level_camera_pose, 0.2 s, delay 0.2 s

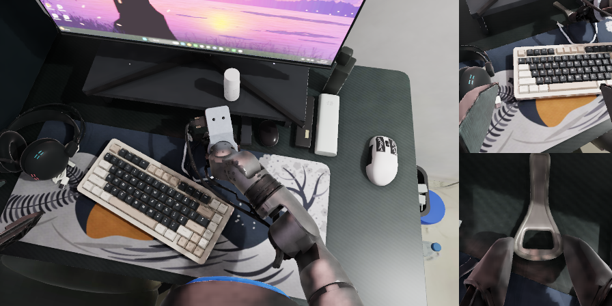R -30 659 312, -15 68 72, 98 2 19, 39. L -320 445 101, 48 57 67, 83 -3 -56, 82. Camera 670, 0 93 37, 100 0 0
R493665328485568572598502519039 L420611275548557567583497444082

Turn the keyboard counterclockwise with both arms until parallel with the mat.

R490664327484568572597500522056 L420611275548557567582497444082
